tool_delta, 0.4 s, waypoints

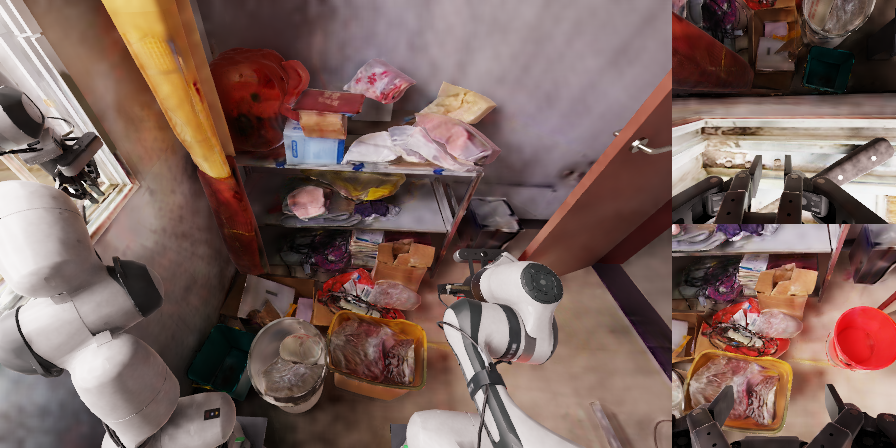R 359 722 411, 3 89 46, 100 -1 -4, 89. L -657 524 586, 4 99 10, -7 10 -99, 26. Camera 1524, 1 73 68, 100 -1 0

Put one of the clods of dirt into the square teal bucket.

L495499493496497496499
